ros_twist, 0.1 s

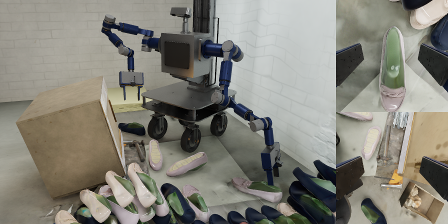R 361 -149 383, 30 33 -90, 89 -44 14, 86. L 243 787 122, -3 21 -98, 99 12 -1, 85. Camera 1574 1257 960, -70 -63 -34, -67 74 0

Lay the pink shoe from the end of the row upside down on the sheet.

right_twist: {linear: {x: 0.000, y: 0.000, z: 0.000}, angular: {x: 0.00, y: 0.00, z: 0.00}}
right_gripper: {position: 0.086}
left_twist: {linear: {x: 0.000, y: 0.000, z: 0.000}, angular: {x: 0.00, y: 0.00, z: 0.00}}
left_gripper: {position: 0.086}
